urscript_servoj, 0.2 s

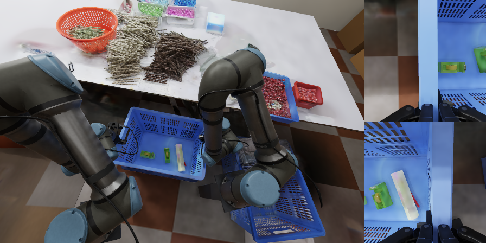R joints -66 -147 -149 29 94 44, 317 -287 -216, 2 7 -100, -34 -94 -7, 5. L joints -69 -143 -140 16 83 41, 402 279 -216, 11 -12 -99, -35 -94 7, 6. Camera 50 13 739, 42 -16 -89, -19 -98 9
servoj([-1.1498, -2.5702, -2.5972, 0.4998, 1.6467, 0.7752]) # right
rq_move(239) # right
servoj([-1.2122, -2.4950, -2.4412, 0.2795, 1.4500, 0.7075]) # left
rq_move(239) # left

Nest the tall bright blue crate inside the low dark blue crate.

servoj([-1.1496, -2.6112, -2.5846, 0.5255, 1.6455, 0.7759]) # right
rq_move(254) # right
servoj([-1.2111, -2.5311, -2.4293, 0.3010, 1.4499, 0.7087]) # left
rq_move(254) # left
